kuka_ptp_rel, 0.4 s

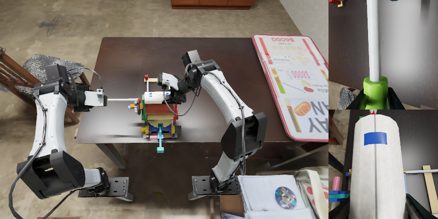R joints 19 101 96 -66 -41 -65, 326 -21 235, 2 71 -71, 100 1 4, 49. L joints 17 80 77 -64 23 106, 318 277 225, 47 -27 -84, -87 -1 -49, 20. Camera -98 -2 843, 51 -2 -86, -2 -100 2

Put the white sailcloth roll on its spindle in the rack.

R: PTP_REL {A1 -0.02, A2 0.02, A3 -0.12, A4 0.04, A5 -0.01, A6 -0.02}
R: GRIP(7.7)
L: PTP_REL {A1 -2.92, A2 -1.01, A3 -0.84, A4 0.89, A5 -1.23, A6 -2.86}
L: GRIP(0.0)
